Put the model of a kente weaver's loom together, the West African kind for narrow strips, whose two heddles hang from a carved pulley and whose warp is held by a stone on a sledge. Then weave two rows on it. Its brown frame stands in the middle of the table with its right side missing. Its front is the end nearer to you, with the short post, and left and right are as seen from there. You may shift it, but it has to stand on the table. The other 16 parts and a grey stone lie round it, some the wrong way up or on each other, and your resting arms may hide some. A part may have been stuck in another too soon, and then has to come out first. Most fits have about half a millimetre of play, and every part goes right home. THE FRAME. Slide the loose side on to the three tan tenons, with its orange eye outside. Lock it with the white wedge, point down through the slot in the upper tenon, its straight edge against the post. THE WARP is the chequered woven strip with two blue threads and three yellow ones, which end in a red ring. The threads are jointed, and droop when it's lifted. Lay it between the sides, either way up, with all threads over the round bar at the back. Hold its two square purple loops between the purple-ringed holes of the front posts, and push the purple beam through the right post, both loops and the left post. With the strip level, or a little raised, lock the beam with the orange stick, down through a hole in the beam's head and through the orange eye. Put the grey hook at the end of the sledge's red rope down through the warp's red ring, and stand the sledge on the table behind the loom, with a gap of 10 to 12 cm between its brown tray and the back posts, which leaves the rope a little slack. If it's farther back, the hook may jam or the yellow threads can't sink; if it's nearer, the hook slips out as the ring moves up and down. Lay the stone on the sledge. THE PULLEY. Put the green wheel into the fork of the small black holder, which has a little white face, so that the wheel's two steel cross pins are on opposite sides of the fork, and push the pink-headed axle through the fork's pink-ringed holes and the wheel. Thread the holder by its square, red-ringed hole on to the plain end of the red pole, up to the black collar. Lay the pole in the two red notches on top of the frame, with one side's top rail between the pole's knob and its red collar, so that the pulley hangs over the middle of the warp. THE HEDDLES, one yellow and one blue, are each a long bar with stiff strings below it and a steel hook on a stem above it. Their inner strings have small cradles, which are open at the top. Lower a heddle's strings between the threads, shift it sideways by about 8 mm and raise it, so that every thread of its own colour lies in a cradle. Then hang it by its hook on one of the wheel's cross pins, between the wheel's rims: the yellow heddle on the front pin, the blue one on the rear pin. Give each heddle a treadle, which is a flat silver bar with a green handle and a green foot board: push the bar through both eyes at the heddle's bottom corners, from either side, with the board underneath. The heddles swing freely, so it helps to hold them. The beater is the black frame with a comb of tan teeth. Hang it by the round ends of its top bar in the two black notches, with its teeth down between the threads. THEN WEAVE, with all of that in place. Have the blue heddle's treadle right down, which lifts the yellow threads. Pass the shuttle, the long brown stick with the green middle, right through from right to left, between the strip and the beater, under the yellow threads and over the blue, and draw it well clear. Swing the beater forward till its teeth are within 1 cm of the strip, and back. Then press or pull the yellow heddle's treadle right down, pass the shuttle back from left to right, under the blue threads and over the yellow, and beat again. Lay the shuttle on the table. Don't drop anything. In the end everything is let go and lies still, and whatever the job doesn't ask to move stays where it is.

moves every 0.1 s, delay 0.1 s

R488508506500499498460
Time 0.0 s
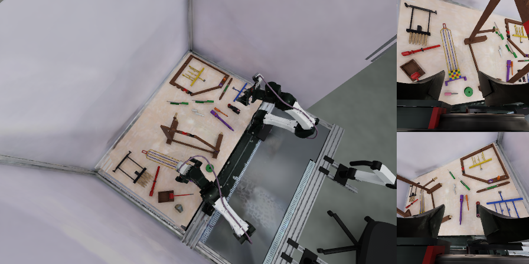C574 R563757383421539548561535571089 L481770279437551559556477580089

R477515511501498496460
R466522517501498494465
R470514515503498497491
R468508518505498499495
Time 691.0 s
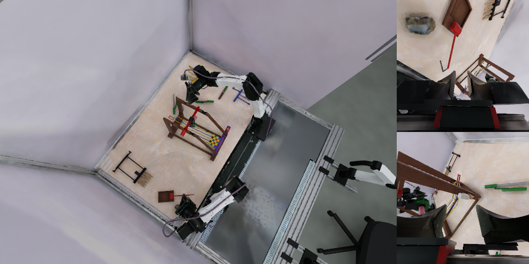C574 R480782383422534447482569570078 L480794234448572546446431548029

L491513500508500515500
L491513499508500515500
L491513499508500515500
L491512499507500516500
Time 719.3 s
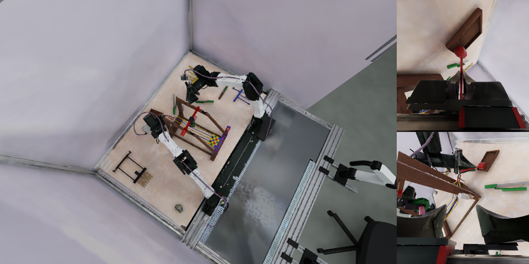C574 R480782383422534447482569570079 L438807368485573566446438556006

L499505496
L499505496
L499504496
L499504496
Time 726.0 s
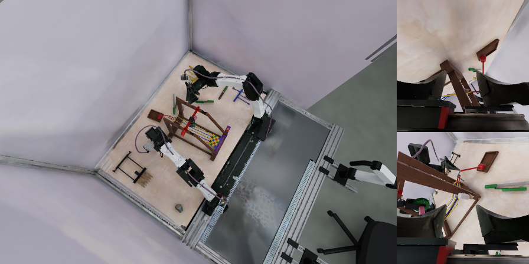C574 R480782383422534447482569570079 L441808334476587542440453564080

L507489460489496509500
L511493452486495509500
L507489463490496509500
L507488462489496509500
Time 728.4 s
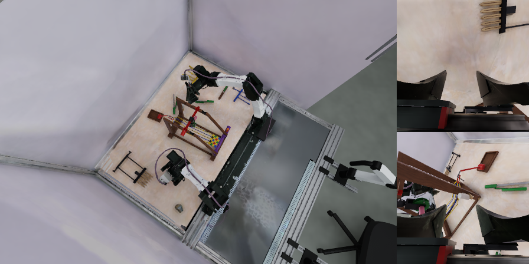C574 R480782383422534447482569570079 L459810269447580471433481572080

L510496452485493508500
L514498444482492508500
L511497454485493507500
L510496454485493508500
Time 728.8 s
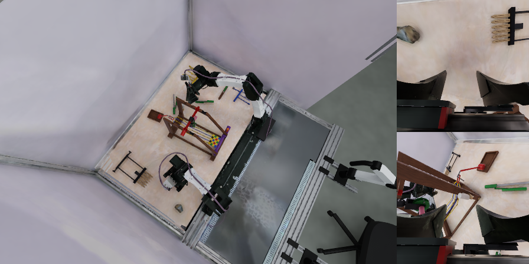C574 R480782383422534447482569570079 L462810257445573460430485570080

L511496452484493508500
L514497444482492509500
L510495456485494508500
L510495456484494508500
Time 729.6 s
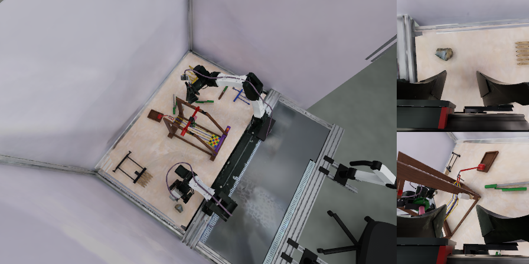C574 R480782383422534447482569570079 L469812234445556438423495563080

L504493471487498507500
L506495471487498505500
L506495474488498504500
L505494478489499504500
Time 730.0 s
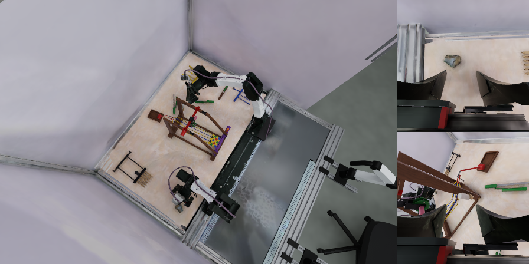C574 R480782383422534447482569570079 L470812227445549432421495561080

L504494480490499504500
L505494481490500503500
L505494482491499503500
L505495483491499503500
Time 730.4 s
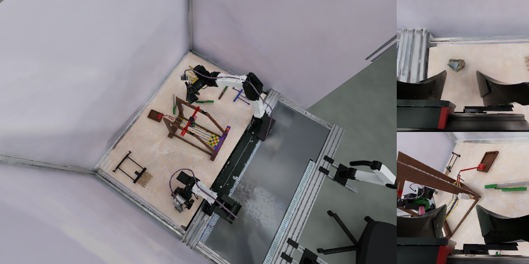C574 R480782383422534447482569570079 L471812223445545430420496560080

L505495484491499502500
L505496486492500501500
L504495489493500501500
L504495491493500501500
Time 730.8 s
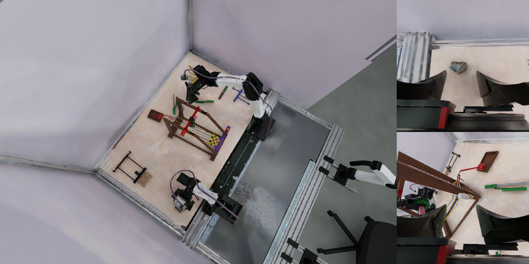C574 R480782383422534447482569570079 L471812221445543428420496559080

L504495491493500501500
L505496491493500501500
L505496491494500500500
L505497492494500500500
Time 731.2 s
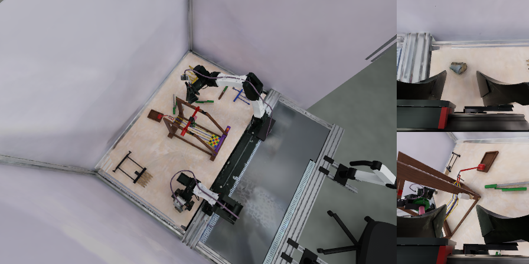C574 R480782383422534447482569570079 L471812221445542428420496559080

L505497492494500500500
L505497492494500500500
L505497492494500500500
L505497492494500500500
L505497492494500500500
L505497492494500500500
L504497493495500500500
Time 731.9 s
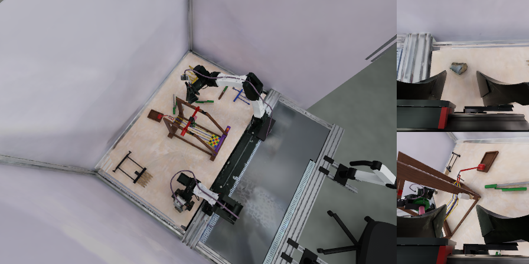C574 R480782383422534447482569570079 L471812220445541427420497559080

L503497495496500500500
L501497497
L501498498
L501499499
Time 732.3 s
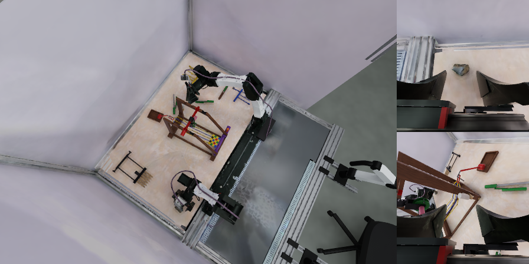C574 R480782383422534447482569570079 L472811219445539426420499559080

hold
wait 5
L499507496
L497514494
L495519492
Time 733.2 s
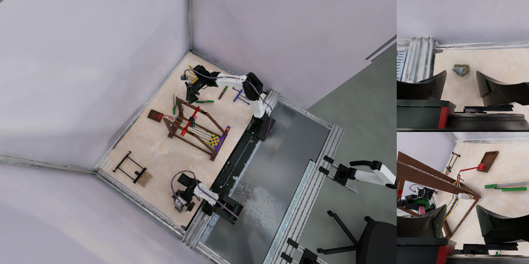C574 R480782383422534447482569570079 L472812218445538426419500559080

L491517495
L488514498502501503500
L487508502503502503500
L488507503503502503500
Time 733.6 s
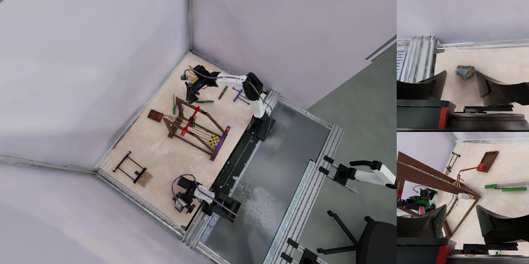C574 R480782383422534447482569570079 L472817215447537424419503558080

L489507503504502503500
L491510502504502502500
L493511501504501501500
L491511502504502501500
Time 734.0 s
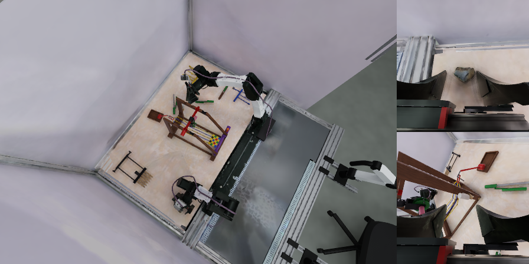C574 R480782383422534447482569570079 L471818214446536424419502558080

L491509504504502501500
L492507504505502501500
L492505506505502502500
L494504506505502501500
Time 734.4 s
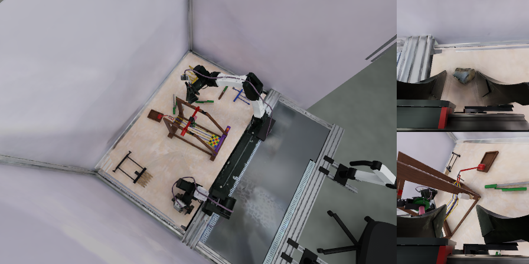C574 R480782383422534447482569570079 L470820213446535424419502558080

L495505505504502501500
L496505505504502500500
L496505505504502500500
L497504505504502500500
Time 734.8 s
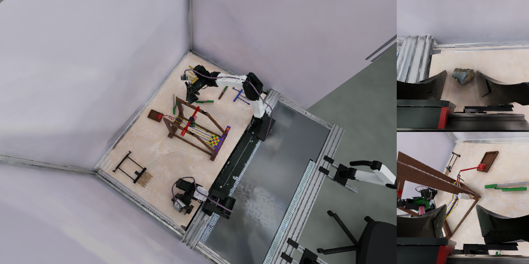C574 R480782383422534447482569570079 L470820213446535424419501558080

L497504505504502500500
L497504505504502500500
L496504505504502500500
L496504505504502500500
L497504504504502500500
L497503504504502500500
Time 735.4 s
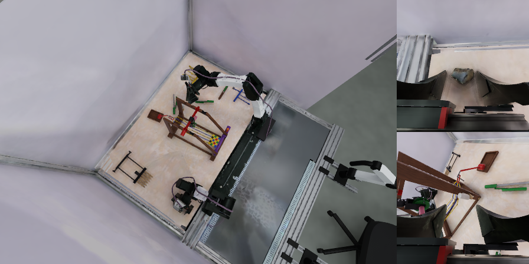C574 R480782383422534447482569570079 L470820214445536424419501559080

L497503504503501500500
L497502504503501500500
L497502503503501501500
L497502503503501501500
L497502503503501501500
L497502503503501501500
L497502503503501501500
L497502503503501500500
L497502503503501500500
L497502503503501500500
L497502503503501500500
L497502503503501500500
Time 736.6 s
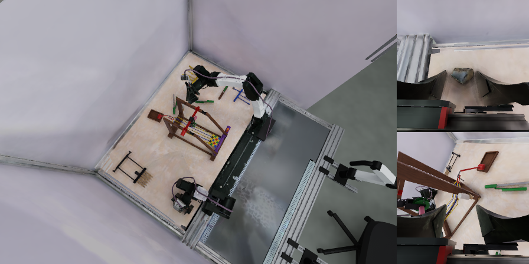C574 R480782383422534447482569570079 L470821214445536425419501559080

L497502503
L497501503502501501460
L498501503502501500460
L499501502501501500460
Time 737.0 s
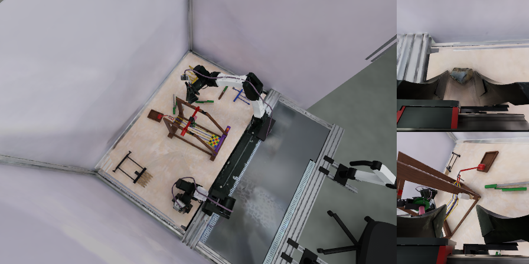C574 R480782383422534447482569570079 L469821214445537425419499559059

L499501501501500500460
L499501501501500500460
L499501502501500500460
hold
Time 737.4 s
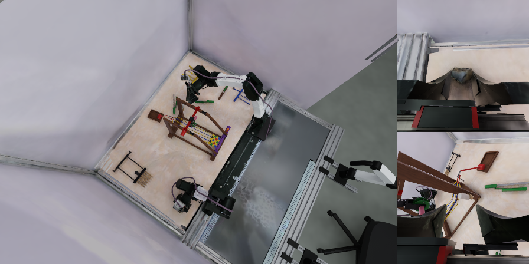C574 R480782383422534447482569570079 L469821214445537425419499559049

hold
hold
hold
hold
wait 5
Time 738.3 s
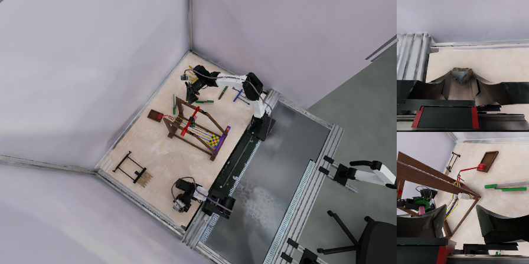C574 R480782383422534447482569570079 L469821214445537425419499559049

hold
L501486502
L502472504
L500462511500503500490
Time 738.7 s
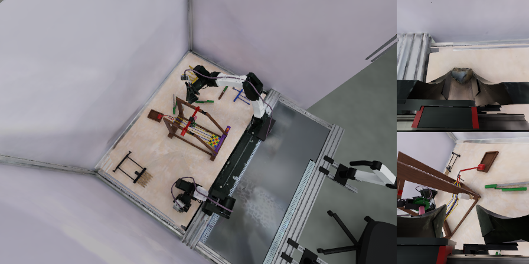C574 R480782383422534447482569570079 L469820215445539426419499559049

L499459516499506501490
L498471523496510498490
L498481528495513497490
L497488522495510498490
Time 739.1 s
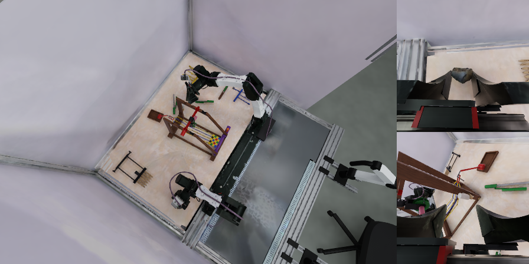C574 R480782383422534447482569570079 L467810222438540432425496566049

L492489525496512500490
L488490529497513502490
L485490533497515503490
L480489540498517504490
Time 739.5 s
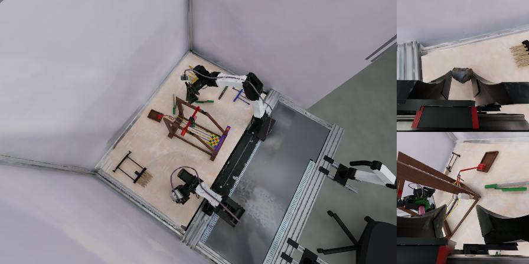C574 R480782383422534447482569570079 L466809231431541440435500576049

L477487543499518504490
L477486541499517505490
L476485545500518505490
L476485546500519505490
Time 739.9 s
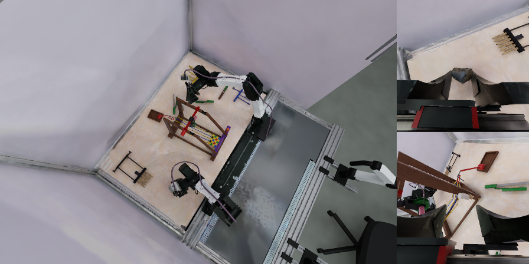C574 R480782383422534447482569570079 L461809242422541453449501586049

L477485545500518505490
L476484547501519506490
L475484549502520506490
L476483547502519506490
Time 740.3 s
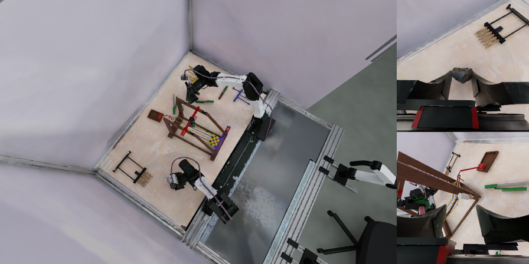C574 R480782383422534447482569570079 L457809253415541468466502594049

L475482550502520506490
L475480553503521507490
L477480550503519507490
L477479552503520507490
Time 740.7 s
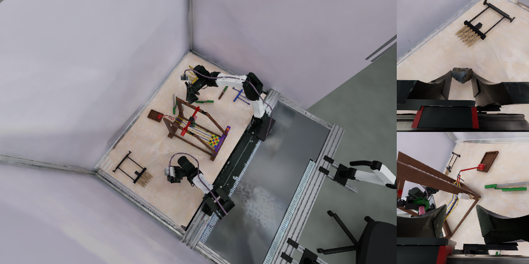C574 R480782383422534447482569570079 L452809265411542484483503599049

L476478553503521507490
L477478550503520507490
L478478552504521507490
L478478553504522507490
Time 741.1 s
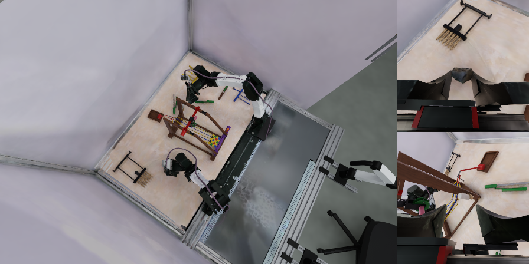C574 R480782383422534447482569570079 L447809278410543500501502600049

L479477551504520507490
L478477552504521508490
L477476553504522508490
L478476550504521508490
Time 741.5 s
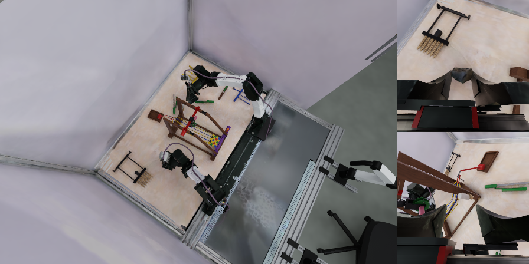C574 R480782383422534447482569570079 L443809291412544518520501598049

L478475552505521508490
L477473551505521508490
L477473547505520508490
L477473548505521508490
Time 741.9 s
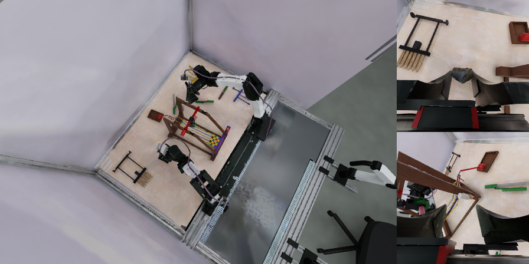C574 R480782383422534447482569570079 L439809305418545535539500592049

L478474549505521508490
L479476546504520508490
L479477547504521508490
L480478547503522508490
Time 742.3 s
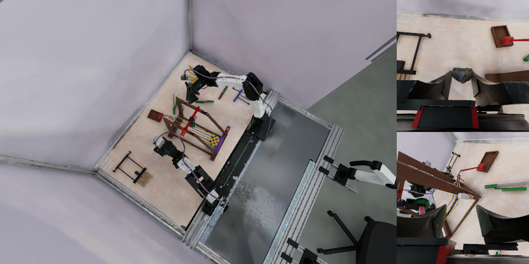C574 R480782383422534447482569570079 L434807318425544550555498584049

L481478544503521508490
L482478545503521507490
L482478546503522507490
L483478543503521507490
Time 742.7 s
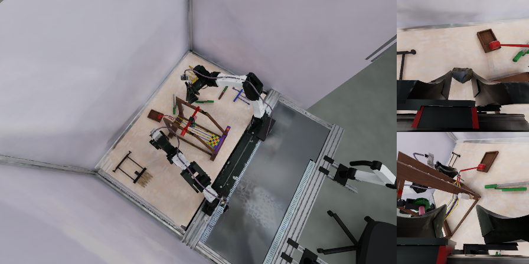C574 R480782383422534447482569570079 L429807330436543563569496572049

L483479544503522507490
L484480544503523507490
L484480542503521507490
L484480542503522507490
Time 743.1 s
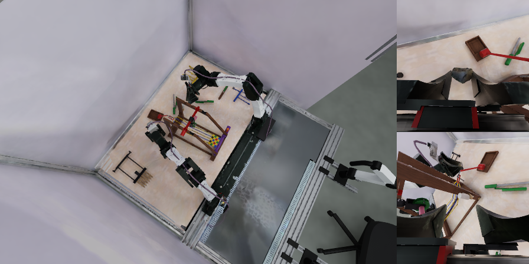C574 R480782383422534447482569570079 L424806344449542575581495558049

L486481542502522507490
L486480539503521507490
L489483541502521506490
L493486538502519506490
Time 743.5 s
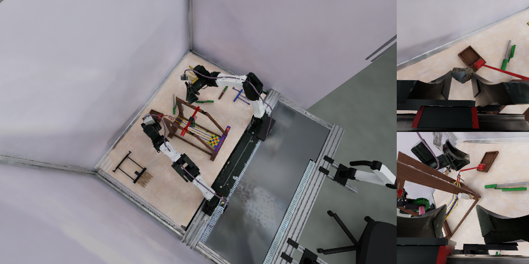C574 R480782383422534447482569570079 L419805356463541583590495542049

L495487531502516506490
L501491526502512505490
L505492524502509505490
L505490525503508506490
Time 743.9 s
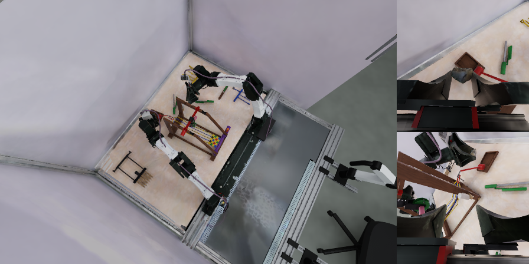C574 R480782383422534447482569570079 L417806365473542587595494532049

L504487521504506507490
L506485520504506507490
L505483518504505507490
L502481518505504508490
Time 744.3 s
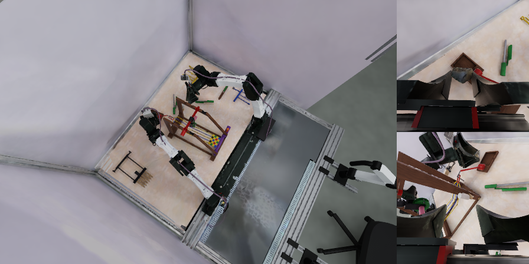C574 R480782383422534447482569570079 L419809368476543587595493529049

L501481517505503508490
L501483516505503508490
L501483517505503508490
L499483516505502508490
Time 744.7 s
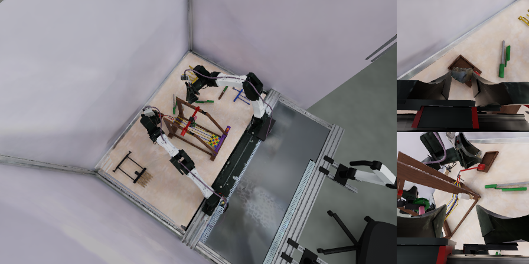C574 R480782383422534447482569570079 L420810371478543587596493528049

L498481513505502508490
L497480510505501508490
L495479508505501508490
L494478508505501508490
